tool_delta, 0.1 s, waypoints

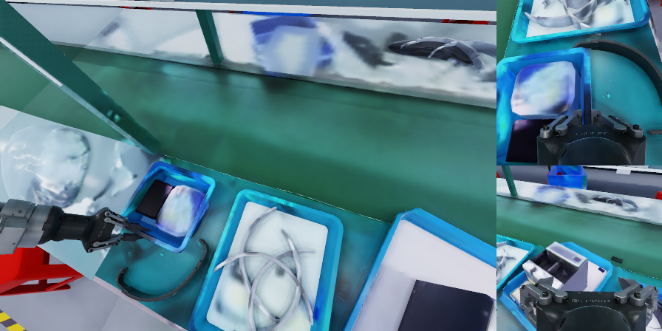R 389 231 -289, -1 59 81, 100 1 1, 102. L -329 457 34, 52 85 -3, -33 17 -93, 15. Camera 504, -12 90 42, 99 14 0

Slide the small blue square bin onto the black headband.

L500500500501499499485
